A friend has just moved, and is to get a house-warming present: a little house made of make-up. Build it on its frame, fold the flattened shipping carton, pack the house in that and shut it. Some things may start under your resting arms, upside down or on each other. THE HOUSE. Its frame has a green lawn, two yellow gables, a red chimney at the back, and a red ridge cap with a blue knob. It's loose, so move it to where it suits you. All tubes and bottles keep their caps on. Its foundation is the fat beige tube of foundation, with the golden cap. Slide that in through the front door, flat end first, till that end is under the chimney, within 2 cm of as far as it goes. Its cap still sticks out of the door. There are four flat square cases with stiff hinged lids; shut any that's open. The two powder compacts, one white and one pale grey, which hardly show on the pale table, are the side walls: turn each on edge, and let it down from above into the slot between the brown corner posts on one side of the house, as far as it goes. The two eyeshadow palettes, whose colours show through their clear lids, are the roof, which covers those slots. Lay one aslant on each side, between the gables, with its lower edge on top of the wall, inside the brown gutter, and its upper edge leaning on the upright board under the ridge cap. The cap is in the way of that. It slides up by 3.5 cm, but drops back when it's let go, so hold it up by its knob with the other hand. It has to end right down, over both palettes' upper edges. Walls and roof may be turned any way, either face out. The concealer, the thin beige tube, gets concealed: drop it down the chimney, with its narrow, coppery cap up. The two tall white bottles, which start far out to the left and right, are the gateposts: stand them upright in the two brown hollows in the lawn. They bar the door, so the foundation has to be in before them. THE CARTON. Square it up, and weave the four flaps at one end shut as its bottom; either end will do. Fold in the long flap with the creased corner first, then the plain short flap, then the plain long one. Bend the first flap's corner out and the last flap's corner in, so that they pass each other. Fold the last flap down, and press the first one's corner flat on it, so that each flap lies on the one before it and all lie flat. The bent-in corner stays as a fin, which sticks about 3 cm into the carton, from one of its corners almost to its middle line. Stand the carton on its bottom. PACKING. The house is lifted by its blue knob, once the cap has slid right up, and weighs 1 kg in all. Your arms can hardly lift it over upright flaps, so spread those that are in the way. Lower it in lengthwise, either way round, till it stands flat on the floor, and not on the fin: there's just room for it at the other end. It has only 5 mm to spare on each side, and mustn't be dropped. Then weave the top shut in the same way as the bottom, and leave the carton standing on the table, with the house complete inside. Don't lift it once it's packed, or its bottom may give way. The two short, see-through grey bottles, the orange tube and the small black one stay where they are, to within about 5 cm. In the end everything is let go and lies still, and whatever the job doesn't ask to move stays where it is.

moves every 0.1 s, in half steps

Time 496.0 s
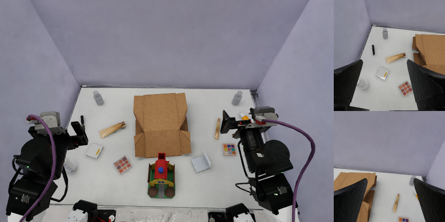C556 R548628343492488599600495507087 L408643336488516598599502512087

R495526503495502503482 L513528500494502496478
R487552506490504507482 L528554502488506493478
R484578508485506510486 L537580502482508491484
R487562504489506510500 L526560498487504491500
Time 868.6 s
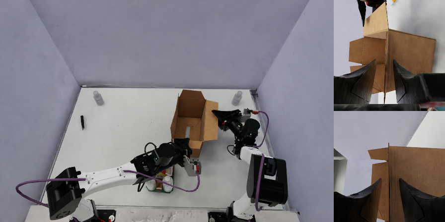C556 R548694384455506589512599499032 L516691340581531549499585447032

R486502494500490500500 L508504489496508500500
R485504492500490500500 L508504489496508500500
R485504492497490499500 L507504488496508500500
R485504492500490500500 L508504489496508500500
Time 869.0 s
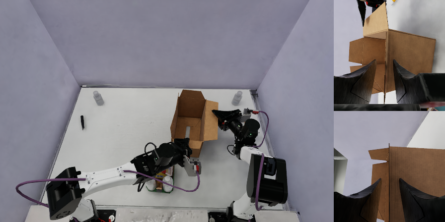C556 R548694384455506589512599500032 L516691340581531549499585447032

R485504492497490499500 L508504489496508500500
R485504492497490499500 L508502489496508500500
R485504492497490499500 L508504489496508500500
R485504492497490499500 L508502489496508500500
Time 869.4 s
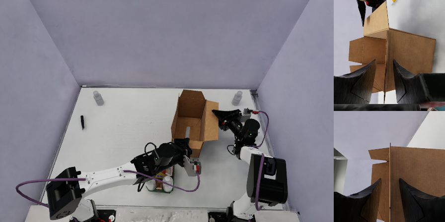C556 R548694384455506589512599500032 L516691340581531550499585447032

R485504492497490499500 L508502489496508500500
R485504492497490499500 L508502489496508500500
R485504492497490499500 L508502489496508500500
R487504491497492499500 L508502489496508500500
R488504493500492500500 L506502490496508500500
R488502495500494500500 L506502490496506500500
R488500495500494500500 L505502491496506500500
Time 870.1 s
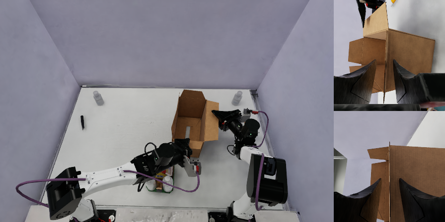C556 R548695384455506589512599499032 L516691339582531548499585447032

R490500494500494500500 L505502491
R490500494 L504502494
R488500495500494500500 L504502494
R490500494 L504502494
R491500495 L504502494
R491500495 L504502494
R491500495 L502502495
R491500495 L502502495
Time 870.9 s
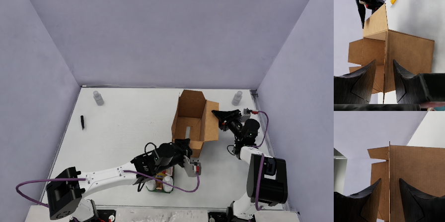C556 R548695384454506589512599499032 L516691339582531548498585447032

R491500495 L502502495
R491500495 L502502495
R492500497 L502502495
R495500498
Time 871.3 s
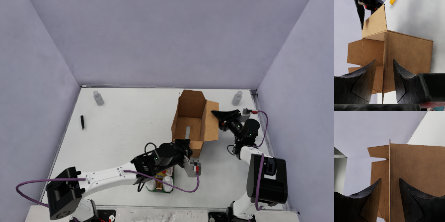C556 R547695384453506588512599500032 L517692339582532547498584446032

hold
hold
L500496500
L501494502
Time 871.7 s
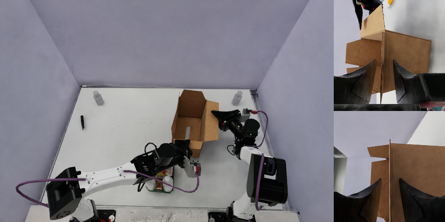C556 R547695384453506588512599500032 L517692338582533546497584445032

L501494502
L501494502
R529496495 L497478477
R558492491 L495462453
R562490489 L491458451
R570486474 L475440445
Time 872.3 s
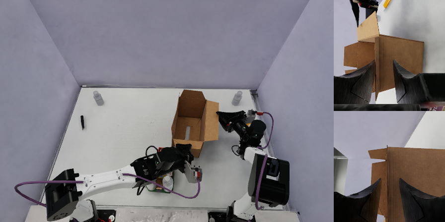C556 R553695382454507588512599499032 L517693333583536543494583444032

R559482457 L455432455504494494500
R550478448504494498500 L446440464502490495500
R544474431504496496500 L436448492494484496494
R532476415503494496500 L425464519486480498494
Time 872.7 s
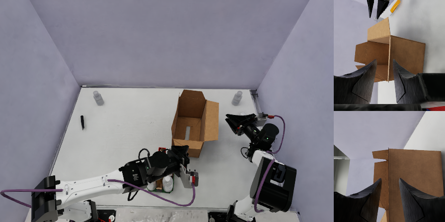C556 R564693376455506589512599499032 L512681326584531544499583444029

R524482405500494496500 L417474544480476501495
R514486428501494497500 L434476542485478501500
R482476446502492490500 L435462541484480495494
R451466460502488486500 L439450535482482491494
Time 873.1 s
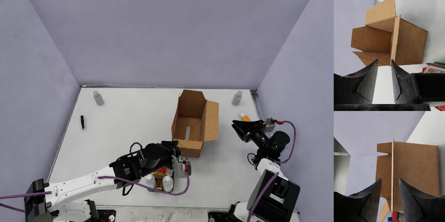C556 R567689366454506589516599502032 L503680333578537550504577437023

R431452460503488479500 L429446542479480490495
R442462469503490483500 L441450534484484490500
R440468478502494481500 L444456526484484490493
R442474491499498480500 L444468521481486489494
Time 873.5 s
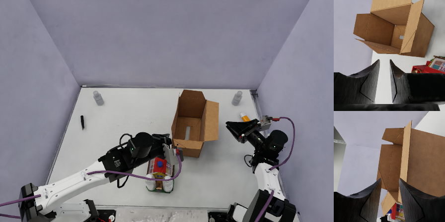C556 R557682361448507585525597507032 L494675339575539554513571431016

R430464494501498475500 L432470529479482490500
R450458498505500478500 L442468527484484490500
R451458495510502475506 L442464522485484487495
R447472493509504473506 L440468519484486486495
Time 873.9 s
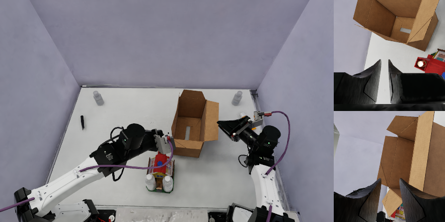C556 R546677359445510583535593512036 L486673344571542557522564426011

R431478487507502470505 L430470526479482486500
R423472480514500464500 L420468528479478484500
R429468479517502462500 L423466525479480481500
R439476481515504463500 L428472518479482481500
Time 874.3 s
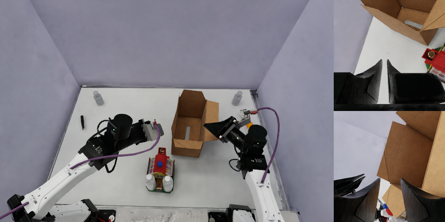C556 R531674354441514580547586520038 L474671350566544561535554423009

R440484478515504463500 L425478515479482481500
R442486477517504462500 L427478514479480479500
R451486477518504464500 L434478511481482480500
R451484473521504465506 L431480510480482478491
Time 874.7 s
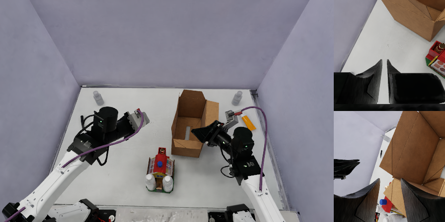C556 R519674348439519577559575529039 L462671354562546563548541423007

R452484470524504463506 L430480508480480478491
R458484474522504467500 L437482504483484479500
R458486469525504465500 L435486503483482479500
R460486469527506464500 L434490502484482477500
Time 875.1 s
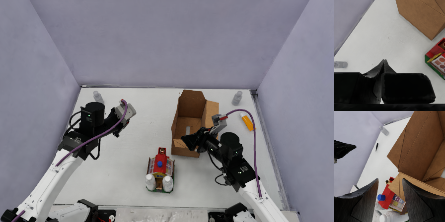C556 R508675341437522575568562539044 L451671357558548566561528426000

R469486473525506470500 L445490501485484478500
R469488469527504469500 L440498501484482477500
R471490469531506467500 L439510499483482475500
R477488476527508473500 L447510497487484478500
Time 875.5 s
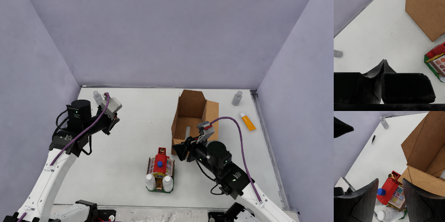C556 R499677333436524573574546550044 L440671360555547569572516432000

R472494467529504472500 L442524495484482477500
R479504470531506471500 L444534494481482476500
R487504478528508475500 L453532494485486478500
R480522470528504475500 L470520497491490487500
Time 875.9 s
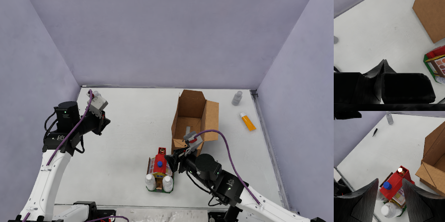C556 R492678325434524572575529559044 L430675360551548571581502441000

R486536476530506474500 L498508492498500492500
R487540478529508477500 L508500494502504495500
R485538478525506479500 L506500495
R490528489524508486500 L504500496
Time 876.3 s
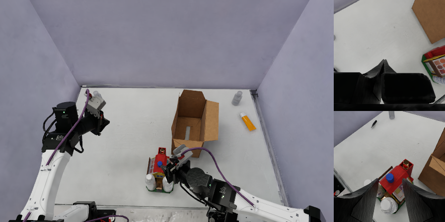C556 R488685318435525571575512565044 L430675360552548571581499442000

R495522494522508489500 L504500496
R496520496519508493500 L504502496
R496514497515508495500 L503500496
R498508501512508496500
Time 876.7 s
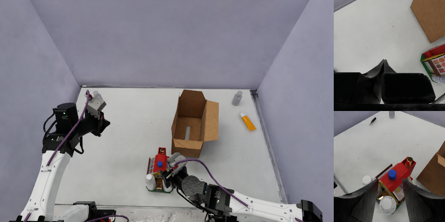C556 R486689316435524572575503566044 L431676359553548570581498441000

R502510504509508500500 L501494502
R504512504507508501500 L501496502
R504518504505508502500 L501496502
R504518503504508500500 L501496502
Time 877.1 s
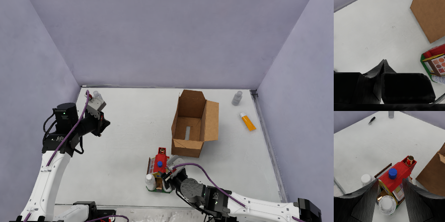C556 R485691315436523573575499566044 L431676359553548570580498441000

R503514505504508503500 L501496502
R504508504504508503500 L501496502
R505504506502508504500 L499496503
R505500506502506504500 L499496503
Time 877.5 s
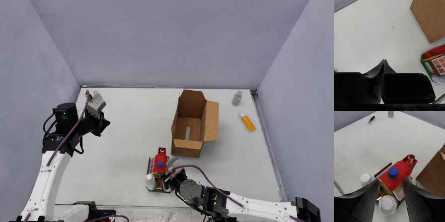C556 R485693315436523573575499566044 L431676359553547570580498441000

R504500504502506504500
R504500504502506504500
R504502504502506504500
R504502504501506502500
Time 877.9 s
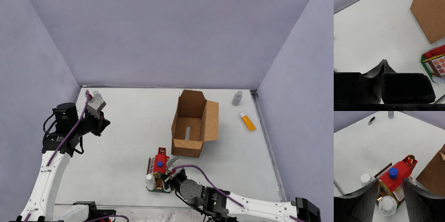C556 R485692315436522573575499566044 L431676360553547571580499441000

R506504504501506502500
R506504504501506502500
R506504504501506502500
R506504504501506502500
R506504504501506502500
R506504504501506502500
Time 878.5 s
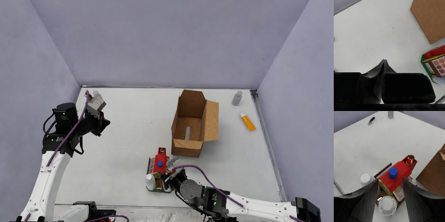C556 R485692315436522574575499566044 L431676360553546571580499440000

R504502504501506502500
R504500503
hold
hold
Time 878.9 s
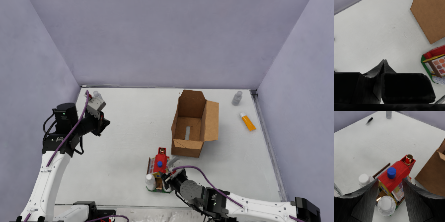C556 R486693316438521575577499564044 L431676360553546571580499440000

hold
hold
R494508514
R488514526497502499500
